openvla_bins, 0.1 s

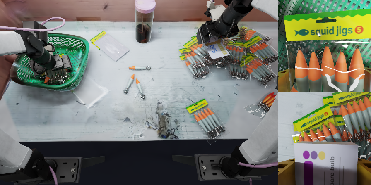R 299 -224 558, 5 11 99, 98 -21 -3, 70. L -389 -109 627, -21 17 96, 91 -32 26, 94. Camera 550, 0 -41 -91

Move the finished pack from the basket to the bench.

128 128 128 128 128 128 80 129 128 129 129 129 128 255
